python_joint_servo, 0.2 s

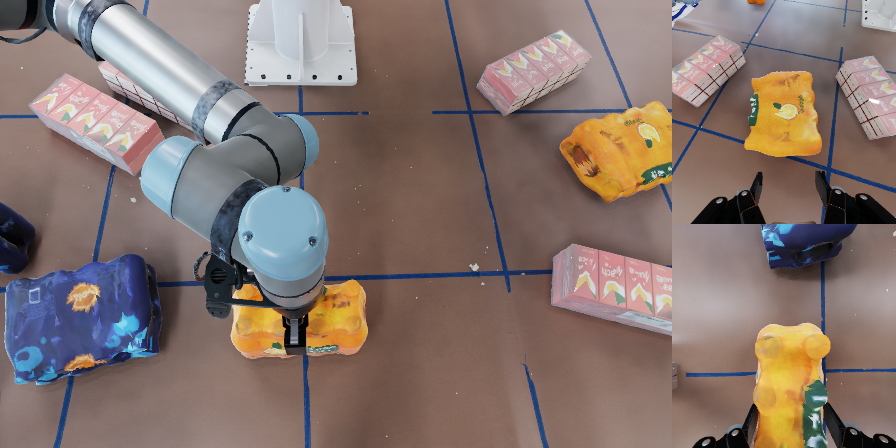R joints 47 -17 43 -82 121 144, 694 -21 148, 0 1 -100, -100 3 0, 80. L joints -91 -67 -87 -131 -157 61, 321 823 170, 10 -36 -93, -96 -27 0, 71. Camera 852 -4 791, -42 7 -90, 6 100 5
right.servo_j([0.812, -0.302, 0.758, -1.438, 2.103, 2.520])
right.gripper.move(0.080)
left.servo_j([-1.589, -1.177, -1.518, -2.293, -2.735, 1.058])
left.gripper.move(0.071)

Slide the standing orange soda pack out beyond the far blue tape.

right.servo_j([0.816, -0.303, 0.759, -1.442, 2.101, 2.520])
right.gripper.move(0.066)
left.servo_j([-1.589, -1.177, -1.518, -2.293, -2.735, 1.054])
